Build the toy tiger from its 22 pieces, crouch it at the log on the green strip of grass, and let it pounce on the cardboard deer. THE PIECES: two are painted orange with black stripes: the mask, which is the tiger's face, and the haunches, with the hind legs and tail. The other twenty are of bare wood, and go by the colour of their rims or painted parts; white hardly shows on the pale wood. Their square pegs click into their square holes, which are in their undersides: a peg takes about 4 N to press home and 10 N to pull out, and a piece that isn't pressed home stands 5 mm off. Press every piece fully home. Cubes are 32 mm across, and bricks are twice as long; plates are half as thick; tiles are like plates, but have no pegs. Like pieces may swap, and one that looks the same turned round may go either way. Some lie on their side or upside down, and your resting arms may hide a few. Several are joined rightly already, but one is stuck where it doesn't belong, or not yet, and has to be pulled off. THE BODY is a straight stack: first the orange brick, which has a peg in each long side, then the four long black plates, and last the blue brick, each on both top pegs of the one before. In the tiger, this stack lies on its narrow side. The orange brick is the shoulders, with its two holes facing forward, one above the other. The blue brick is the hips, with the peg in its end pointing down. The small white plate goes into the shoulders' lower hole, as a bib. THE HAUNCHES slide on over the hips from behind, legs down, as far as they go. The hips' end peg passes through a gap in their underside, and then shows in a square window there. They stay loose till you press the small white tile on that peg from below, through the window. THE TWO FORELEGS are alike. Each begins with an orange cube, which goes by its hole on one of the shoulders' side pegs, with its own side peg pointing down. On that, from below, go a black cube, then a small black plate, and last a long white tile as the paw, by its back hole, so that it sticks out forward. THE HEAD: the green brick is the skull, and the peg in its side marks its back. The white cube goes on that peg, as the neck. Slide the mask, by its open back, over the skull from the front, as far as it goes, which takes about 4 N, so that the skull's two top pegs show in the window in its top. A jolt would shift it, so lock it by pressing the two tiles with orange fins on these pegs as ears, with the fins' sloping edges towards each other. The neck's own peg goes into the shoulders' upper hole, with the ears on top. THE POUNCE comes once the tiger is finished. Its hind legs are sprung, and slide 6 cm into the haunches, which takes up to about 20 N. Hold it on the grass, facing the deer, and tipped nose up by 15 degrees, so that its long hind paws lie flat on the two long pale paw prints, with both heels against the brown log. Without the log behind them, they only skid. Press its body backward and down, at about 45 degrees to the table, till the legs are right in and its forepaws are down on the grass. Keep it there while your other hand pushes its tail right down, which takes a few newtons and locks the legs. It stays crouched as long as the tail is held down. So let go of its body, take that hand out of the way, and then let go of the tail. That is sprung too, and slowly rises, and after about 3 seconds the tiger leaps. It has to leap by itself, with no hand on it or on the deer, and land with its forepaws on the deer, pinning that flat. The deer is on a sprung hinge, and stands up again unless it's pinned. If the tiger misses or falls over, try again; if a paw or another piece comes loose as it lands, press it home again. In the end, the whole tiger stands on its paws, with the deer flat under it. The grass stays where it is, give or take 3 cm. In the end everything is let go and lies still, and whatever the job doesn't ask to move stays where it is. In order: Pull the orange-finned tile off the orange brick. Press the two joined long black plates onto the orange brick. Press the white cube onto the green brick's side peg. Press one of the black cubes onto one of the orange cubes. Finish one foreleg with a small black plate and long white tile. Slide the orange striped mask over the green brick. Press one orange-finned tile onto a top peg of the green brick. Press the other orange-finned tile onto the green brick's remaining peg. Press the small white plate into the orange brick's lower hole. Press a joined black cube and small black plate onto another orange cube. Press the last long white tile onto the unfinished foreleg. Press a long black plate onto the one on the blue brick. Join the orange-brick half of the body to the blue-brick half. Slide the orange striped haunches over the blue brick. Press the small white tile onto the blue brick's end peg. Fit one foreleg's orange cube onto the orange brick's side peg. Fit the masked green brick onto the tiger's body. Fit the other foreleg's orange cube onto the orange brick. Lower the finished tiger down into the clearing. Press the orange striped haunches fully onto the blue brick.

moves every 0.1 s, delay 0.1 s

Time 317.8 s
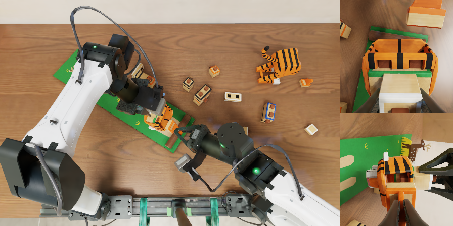C571 R503653287421542545460409514005 L487656304549586484463504407031

L506510490492498499490
L504510492493498499490
L504510492493498499490
L504510492493498499490
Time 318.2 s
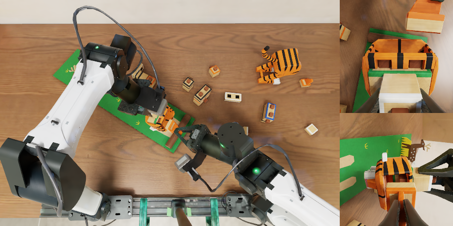C571 R503653287421542545460409514005 L488656304549586484463504407031

L504510492493498499490
L503510492493498499490
L503510492493498499490
L503510492493498499490
L503510492493498499490
L503510492493498499490
L503510492493498499490
L503509494494499499490
L503507496496499499490
L502506498
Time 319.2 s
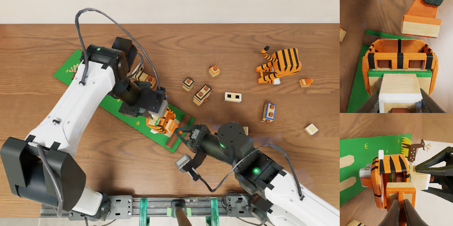C571 R503653287421542545460409514005 L489657302550585481464501407031

L501506498
L500505499
L500505499
L500505500
L500505500
L500505500
L500505500
L500505500
L500505499
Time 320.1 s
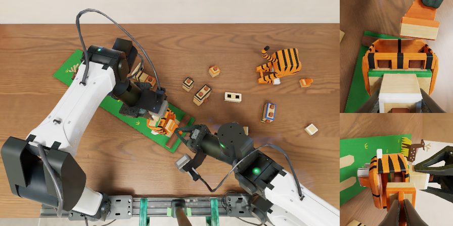C571 R503653287421542545460409514005 L489658301550584480465499406031

L500503499
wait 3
L502500500
L503499500
L504498500501501501490
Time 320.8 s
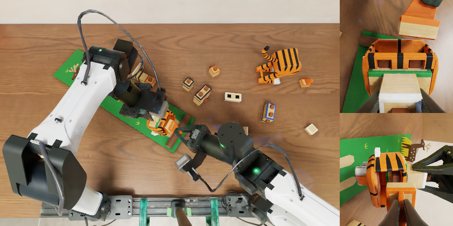C571 R503653287421542545460409514005 L489658301550584479465498407031

L505497500
L506495500
L506494500
L506494501
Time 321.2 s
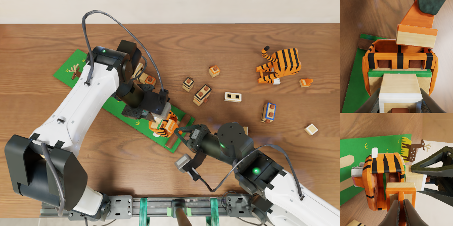C571 R503653287421542545460409514005 L491658300550584478464497407031

L505493501
R500501499 L506491501502499499490
L507490500502500498490
L508488500502500497490
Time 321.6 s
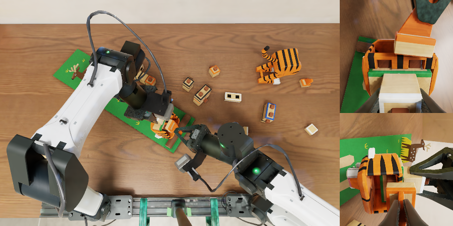C571 R503653287421542545460409514005 L492658299549584477464496407031

R499501499 L510487500502500495490
L510487501503500495490
L509487500502500495490
L509487500502500496490
R499502499 L509487500502500495490
L509487500503501495490
L509487500503501495490
L509487500503501495490
L509487500502501495490
L509487500502501495490
L509487500503501495490
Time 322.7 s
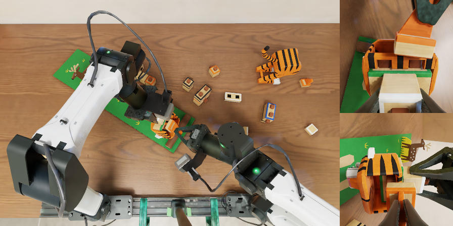C571 R504653287421542546460409514005 L492658299549584477464495407031

R501502499 L510487501503501495490
R501503499 L510487500503501495490
R501503499 L509487500503501495490
R501503499 L509487500503501495490
R501503499 L509487500502501495490
R501503499 L509487500502501495490
R501503499 L509487500503501495490
R500503499 L509487501503501495490
R501503499 L509487500503501495490
R501503499 L509487500503501495490
R501503499 L509487500503501495490
R501503499 L509487500502501495490
R501503499 L509487500502501495490
R500503499 L509487501503501495490
R500503499 L509487501503501495490
R501504499 L510485500506501495490
R501505498 L511483499509502495490
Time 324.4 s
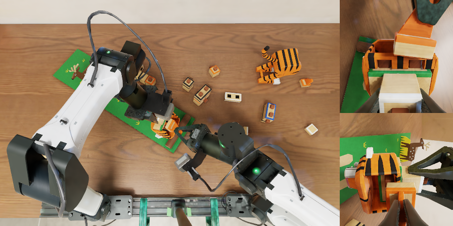C571 R504653287422541546460409514005 L492658299549584477464496407031

R500509496498499498495 L511477500508502495490
R499512492496497498495 L510472501506500493490
R499516489494496497495 L512469505505499492490
R499520487493495497495 L512465507505499491490
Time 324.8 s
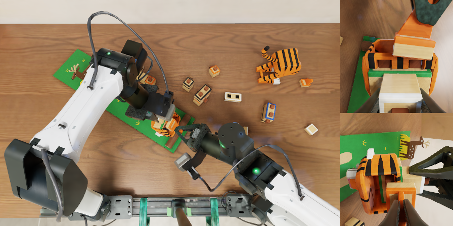C571 R504653288422541548461409513005 L493657300548586481463500407031

R498524482492493496495 L514462510507498489490
R497529477490491495495 L516462511507498487490
R497528478490491495495 L517464509508500488490
R497526479491491496495 L519464507509501490490
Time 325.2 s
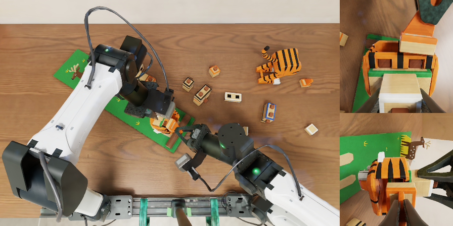C571 R504654288422541547461409514005 L492655301546587483463502407031

R496524479491491496495 L520465505510503492490
R497524479491491496495 L521464504511505493490
R497519483493493497495 L521468500510506494490
R497514487495494498495 L521471497509507495490
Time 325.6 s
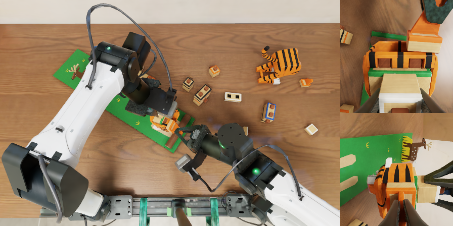C571 R504654287422542546460410515005 L493653303542590487459506409031

R498501496499498500495 L523479488503507495490
R499487506504501502495 L524486480498506494490
R499483508505502502495 L527486476494505491490
R499479510506502503495 L531485472492505488490
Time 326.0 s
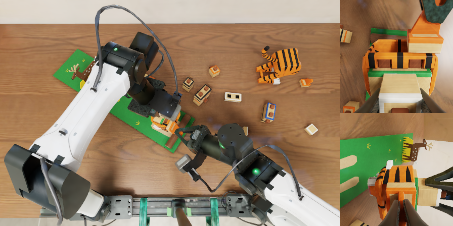C571 R504655287422542546460410515005 L494653303536593489455507411031

R497491503503500501495 L540472472492506480490
R495502496499497499495 L549459470492506473490
R494503496499497499495 L557452464490507468490
R495503497499497499495 L565445458487509463490
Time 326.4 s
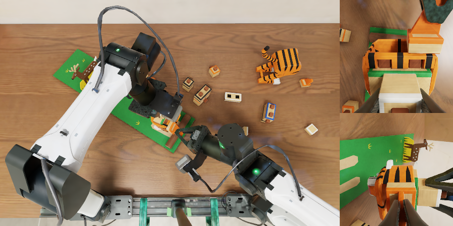C571 R504655287422543545460410516005 L494653303535593490455507411031

R495503497499497499495 L564446458487509463490
R495502497499497499495 L564446458488509463490
R496499499501498500495 L549458469492507472490
R497496500 L534470479496505481490
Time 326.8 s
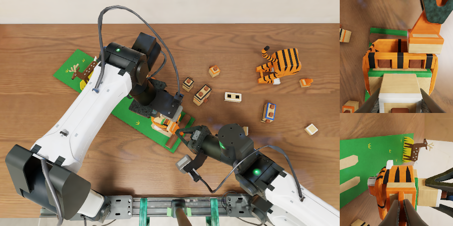C571 R504655286422543546460410516005 L494653302535593490455507411031

R498495501502499501495 L521478487499504489490
R499495503502500501495 L508486495502502496490
R499496503 L505488497503502498490
R499495503 L501490499503502500490
R498495503 L501490499503502499490
R498495502 L501489499503501499490
R498495502 L501489499503501499490
R498495502 L501489499503501499490
R498495502 L501489499503501499490
R498495502 L501489499503501499490
R498495502 L501489499503502499490
R498496502 L501490500503501499490
R499496502 L502491500503501498490
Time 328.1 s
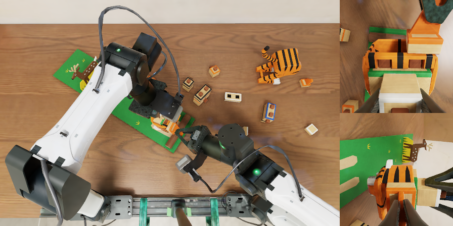C571 R504654286422542545460410515005 L494653302534594490455507411031

R499497502 L503491500502501498490
R500497502 L503491500502501498490
R500497502 L503491500502501498490
R500497502 L503492500502501498490
R500497502 L503492500502501498490
R500497502 L503492500502501498490
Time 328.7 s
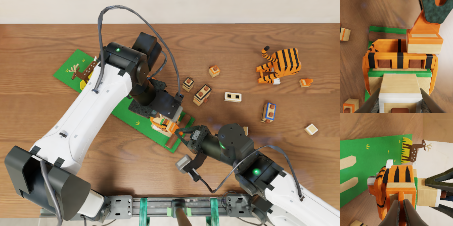C571 R504654286421542545460409515005 L494653302533594490455507411031

R500497502 L503492500502501498490
R500497502 L503493500502501498490
R500498502 L503493500502501498490
R500498502 L503493499502501498490
R500498502 L503494499502501498490
R500498501 L503494499502501498490
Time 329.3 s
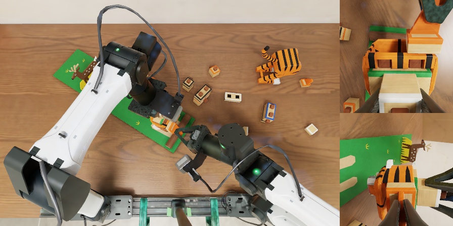C571 R504654287421542545460409514005 L494652302533594491455507411031

L504494499501501498490
L504495499
L504495499501501497490
L504495499501501497490
L502498500500501499490
L500501501500500500490
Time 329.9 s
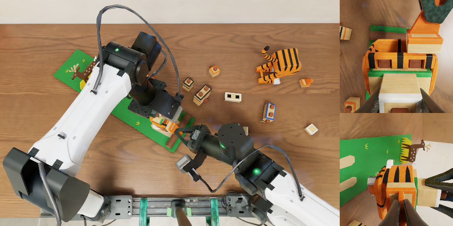C571 R504653287421542546460409514005 L494652302533594491455508411031

L499502502
L498502502
L497502502
L497502503
L497502503
L497502503
L497502503
L497503503
L497502503
L498502502
L498502502
L498502502
L498502502
L498502502
L499502501
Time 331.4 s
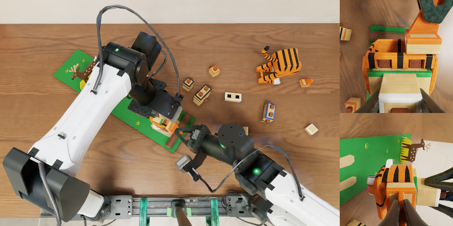C571 R504653287421542546460409514005 L494652302533594491454508412031

L499502501
L499502501
L499502501
L499502501
L498502501
L498502501
L499502501
L499503501
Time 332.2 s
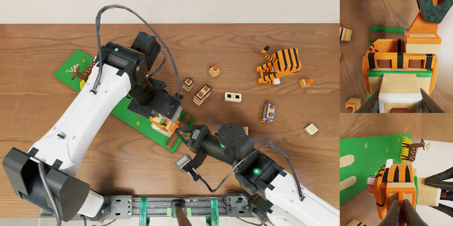C571 R504653287421542546460409514005 L494652302534594491454508412031

L499503500
L498503500
L498503500
L498503500
L498503500
L498503500
L490508505499499502490
L482513509499498503490
L475522512496487512490
L472532511493478521490
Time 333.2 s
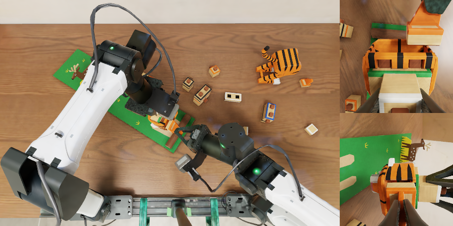C571 R504653287422542546460409514005 L490653305534594492457508410031

L469538511493468530490
L465539512495460535490
L462536513499456538490
L462532513503455540490
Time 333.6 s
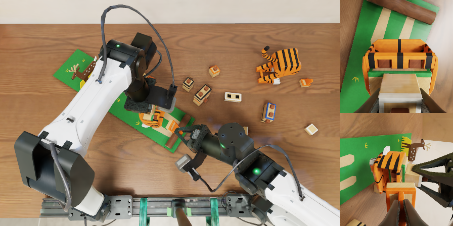C571 R504653287422542546460409514005 L483661308515599491483494402031

L462528514509455541490
L462524516514455541490
L462518518520456541490
L462514520525457540490
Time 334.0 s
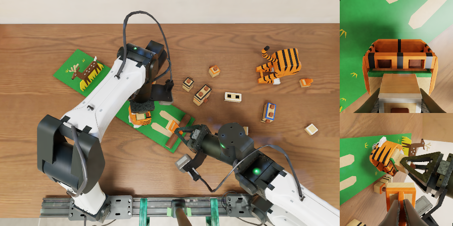C571 R504653287422542546460409514005 L475669311483598494527499404031

L464509522531460539490
L466504524536462538490
L470500524539467535490
L474498525541471533490
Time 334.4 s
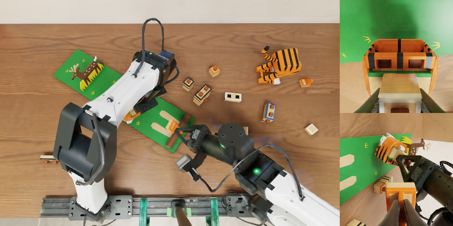C571 R504653287422542546460409514005 L466674316449586504558538428031

L478498524540477529490
L482500522538482526490
L486508517529489520490
L490517511520494516490
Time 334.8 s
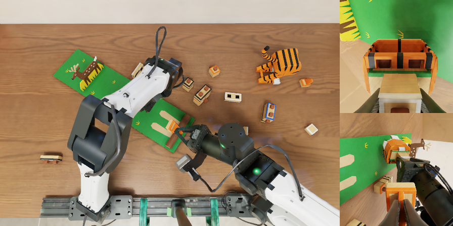C571 R504653287422542546460409514005 L463676320433573514561565455031

L492518507513498513490
L493515504508501511490
L495509502506502509490
L496507501503502508490
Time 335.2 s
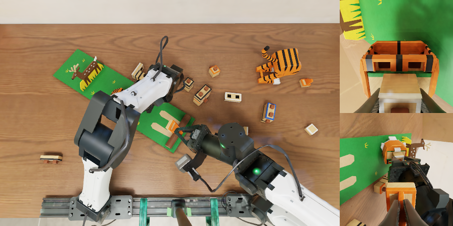C571 R504653287422542546460409514005 L461680322428567519559573465031

L497506500503501507490
L497506500503501507490
L497506500502501507490
L497506500502501507490
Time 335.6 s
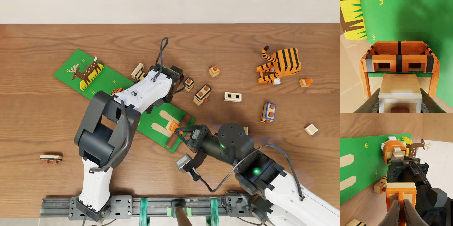C571 R504653287422542546460409514005 L461680322427566519558574466031

L497506500502502507490
L497506501502502506490
L497506500502501507490
L497506500502501506490
L497506500502501506490
L497505500502502506490
L497505500502502506490
L497505500502501506490
L497504500502502507490
L498504500502502506490
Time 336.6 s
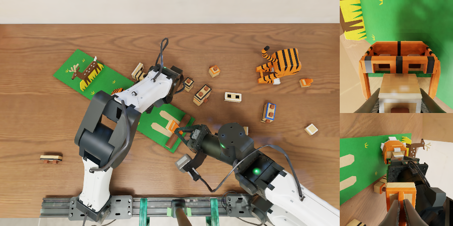C571 R504653287422542546460409514005 L461681322427566519558574466031

L497504500502501506490
L497504500502501506490
L498504500502502506490
L498504501502502506490
L497504500502501506490
L497504500502501506490
L498504500502502506490
L498504500502502506490
L497504500502501506490
R509498499500501500495 L497502500502501506490
R519494497500502499495 L498499500502502506490
R533490491501503499495 L498500501502502506529
R542488485 L498500502502502506529
R549491480503503500495 L498500502502501506523
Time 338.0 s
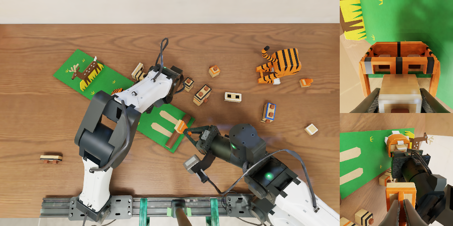C571 R512651286424543549460410518005 L461681322427566519558574466047

R551496475503503500495 L498500502503502506500
R543499498503506500495 L507493500502501505500
R533499523503509501495 L516485498502501503500
R514506539500506499495 L527480500505504496500
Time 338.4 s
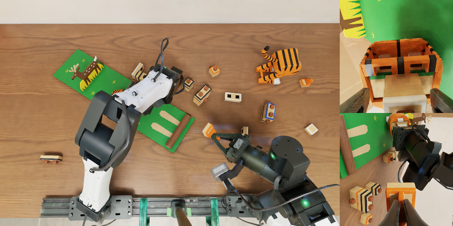C571 R530647284431540560464409519005 L461680321426566517557574464059

R499509544499503499495 L533479503509507489500
R490512541 L523484504512512485500
R489511538499502499495 L513484505514516483500
R490506532500503499495 L500488500511519488500
